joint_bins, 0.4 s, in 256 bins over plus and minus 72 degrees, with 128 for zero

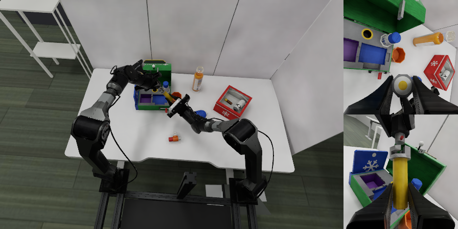R joints 43 122 -60 -1 -50 -21, 395 80 158, 70 71 -11, 69 -62 37, 21. L joints -11 96 -81 -29 50 -19, 414 148 234, 41 -46 -78, 23 -78 58, 26. Camera -136 40 961, 48 2 -88, 8 -100 2

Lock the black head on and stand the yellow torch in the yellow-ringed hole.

128 128 128 128 128 128 0 128 128 130 126 126 130 0
